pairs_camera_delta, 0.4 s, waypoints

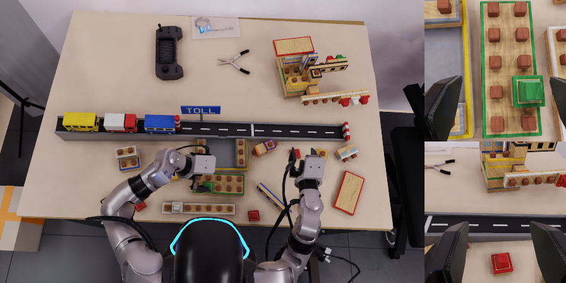R 256 28 883, 4 -81 58, 100 4 -2, 50. L -8 105 927, 63 34 69, -10 92 -37, 74. Camera 985, 0 -34 -94

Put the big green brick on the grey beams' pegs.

R: position x=+0 y=+0 z=+0 grip=+1 | L: position x=+8 y=+10 z=+1 rotation rx=+1.6 ry=-0.2 rz=-2.8 grip=+1
